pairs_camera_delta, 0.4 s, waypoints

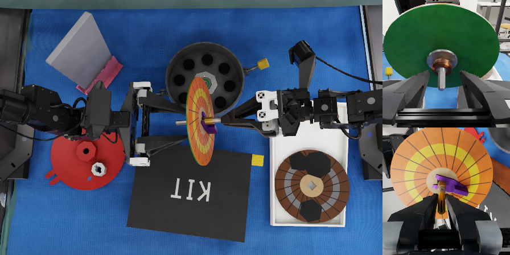R 66 -14 599, -94 6 32, 33 20 92, 9. L -15 -6 622, 100 0 -2, -1 98 -22, 41. Camera 792, -2 -21 -98

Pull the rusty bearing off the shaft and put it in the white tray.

R: position x=-1 y=+0 z=-1 rotation rx=-0.1 ry=+0.0 rz=+0.1 grip=-9 | L: position x=+13 y=-4 z=-2 rotation rx=-0.2 ry=+0.7 rz=-0.7 grip=+1
